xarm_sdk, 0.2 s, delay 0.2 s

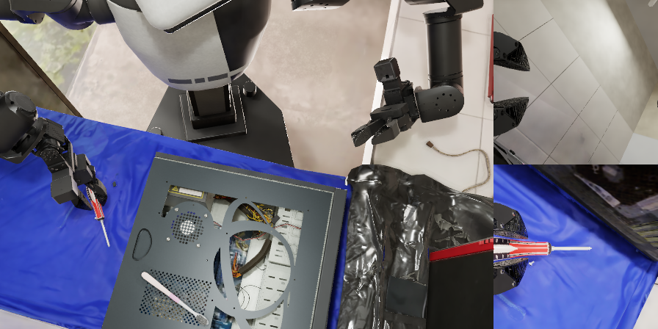R 261 -343 86, 39 7 -92, 18 -98 0, 26. L 299 310 346, 49 -71 50, -26 -67 -69, 36. Camera 579 4 1202, -31 5 -95, 18 98 0
right.set_servo_cartesian([260.8, -343.4, 85.8, 179.8, -23.6, 10.4])
right.set_gripper_position(237)
left.set_servo_cartesian([299.3, 309.7, 346.5, -54.0, -31.0, -165.9])
left.set_gripper_position(327)

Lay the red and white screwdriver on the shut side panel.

right.set_servo_cartesian([291.3, -335.6, 207.5, 181.0, -25.1, 12.2])
right.set_gripper_position(0)
left.set_servo_cartesian([299.2, 309.6, 346.4, -54.0, -31.0, -166.0])
left.set_gripper_position(334)
